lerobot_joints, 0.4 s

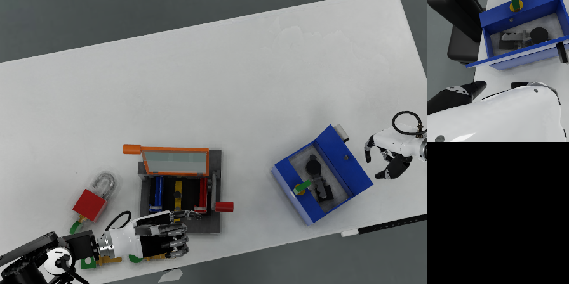R joints 46 -73 17 83 -86 29 15, 319 -379 134, -32 43 -84, 95 12 -30, 32, tips -19 114 202, -19 171 220, -32 110 174, -53 115 167, -72 125 156. L joints -53 36 8 -79 -34 -46 15, 286 38 276, 2 -74 67, 21 -66 -73, 50, tips 29 106 190, 32 190 199, 39 126 148, 60 131 142, 81 134 135. Camera 170 16 1276, 25 -6 -97, -24 -97 0
{"right_j1.pos": 45.9, "right_j2.pos": -73.3, "right_j3.pos": 16.9, "right_j4.pos": 82.7, "right_j5.pos": -86.1, "right_j6.pos": 29.5, "right_j7.pos": 14.7, "right_grip.pos": 35, "right_thumb_x.pos": -18.6, "right_thumb_y.pos": 114.3, "right_thumb_z.pos": 201.6, "right_index_x.pos": -19.2, "right_index_y.pos": 171.0, "right_index_z.pos": 219.9, "right_middle_x.pos": -31.6, "right_middle_y.pos": 109.6, "right_middle_z.pos": 174.1, "right_ring_x.pos": -52.8, "right_ring_y.pos": 115.0, "right_ring_z.pos": 166.8, "right_little_x.pos": -72.0, "right_little_y.pos": 124.9, "right_little_z.pos": 156.4, "left_j1.pos": -53.4, "left_j2.pos": 36.4, "left_j3.pos": 7.7, "left_j4.pos": -79.5, "left_j5.pos": -34.1, "left_j6.pos": -46.1, "left_j7.pos": 14.9, "left_grip.pos": 60, "left_thumb_x.pos": 29.3, "left_thumb_y.pos": 106.5, "left_thumb_z.pos": 189.7, "left_index_x.pos": 31.6, "left_index_y.pos": 190.1, "left_index_z.pos": 199.2, "left_middle_x.pos": 38.6, "left_middle_y.pos": 125.9, "left_middle_z.pos": 148.2, "left_ring_x.pos": 60.3, "left_ring_y.pos": 130.7, "left_ring_z.pos": 141.9, "left_little_x.pos": 81.5, "left_little_y.pos": 134.4, "left_little_z.pos": 135.2}

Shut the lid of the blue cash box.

{"right_j1.pos": 45.3, "right_j2.pos": -75.5, "right_j3.pos": 17.8, "right_j4.pos": 95.6, "right_j5.pos": -79.7, "right_j6.pos": 28.5, "right_j7.pos": 2.4, "right_grip.pos": 16, "right_thumb_x.pos": -19.1, "right_thumb_y.pos": 118.0, "right_thumb_z.pos": 199.9, "right_index_x.pos": -20.3, "right_index_y.pos": 161.8, "right_index_z.pos": 219.7, "right_middle_x.pos": -31.6, "right_middle_y.pos": 109.6, "right_middle_z.pos": 174.0, "right_ring_x.pos": -52.8, "right_ring_y.pos": 115.0, "right_ring_z.pos": 166.8, "right_little_x.pos": -72.0, "right_little_y.pos": 124.9, "right_little_z.pos": 156.4, "left_j1.pos": -53.4, "left_j2.pos": 36.4, "left_j3.pos": 7.7, "left_j4.pos": -79.5, "left_j5.pos": -34.1, "left_j6.pos": -46.1, "left_j7.pos": 14.9, "left_grip.pos": 66, "left_thumb_x.pos": 29.3, "left_thumb_y.pos": 107.2, "left_thumb_z.pos": 189.7, "left_index_x.pos": 31.6, "left_index_y.pos": 189.8, "left_index_z.pos": 199.2, "left_middle_x.pos": 38.6, "left_middle_y.pos": 125.9, "left_middle_z.pos": 148.2, "left_ring_x.pos": 60.3, "left_ring_y.pos": 130.7, "left_ring_z.pos": 141.9, "left_little_x.pos": 81.5, "left_little_y.pos": 134.4, "left_little_z.pos": 135.2}
